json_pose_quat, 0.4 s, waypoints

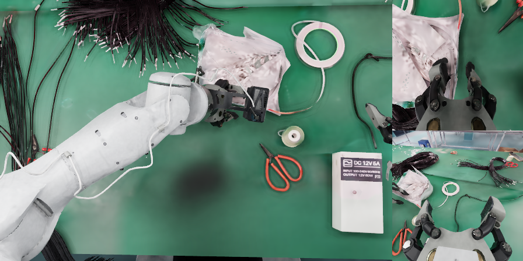R 460 -343 175, 94 25 -25, 26 -97 0, 120. L 470 -39 36, 16 -53 -83, -96 12 -27, 39. Camera 301 4 874, 13 5 -99, 1 -100 -5
{"right": {"position": [0.460, -0.343, 0.175], "rotation": [0.078, -0.782, -0.103, -0.609], "gripper": 0.120}, "left": {"position": [0.470, -0.039, 0.036], "rotation": [0.108, 0.605, -0.742, 0.268], "gripper": 0.039}}

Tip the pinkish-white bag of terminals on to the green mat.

{"left": {"rotation": [0.108, 0.605, -0.742, 0.269], "gripper": 0.000}}
